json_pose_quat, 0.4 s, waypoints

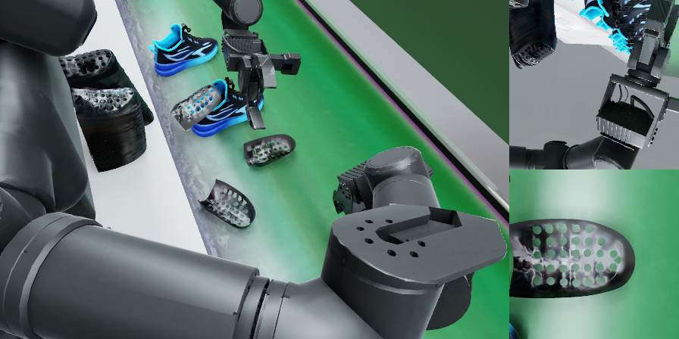R 493 -198 87, 17 1 -99, 5 -100 0, 108. L 379 43 278, -18 -98 3, 17 0 98, 108. Camera 153 -413 793, 23 54 -81, 92 -40 0
{"right": {"position": [0.493, -0.198, 0.087], "rotation": [0.005, -0.996, -0.025, -0.084], "gripper": 0.108}, "left": {"position": [0.379, 0.043, 0.278], "rotation": [0.706, 0.697, -0.003, -0.125], "gripper": 0.108}}

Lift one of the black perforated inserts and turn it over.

{"right": {"position": [0.506, -0.198, -0.002], "rotation": [-0.005, -1.000, -0.030, 0.000]}, "left": {"position": [0.378, 0.043, 0.280], "rotation": [0.706, 0.697, -0.002, -0.126]}}
